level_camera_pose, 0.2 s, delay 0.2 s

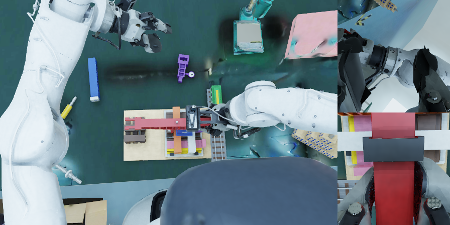R 105 896 203, -51 86 -1, -2 0 100, 28. L -15 704 397, 84 54 -2, 51 -77 38, 41. Camera 1050, 0 97 26, 100 0 0
R526724301449586499498500600028 L496676349584554498551423538041

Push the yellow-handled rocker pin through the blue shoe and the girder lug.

R526726301449586499498500600000
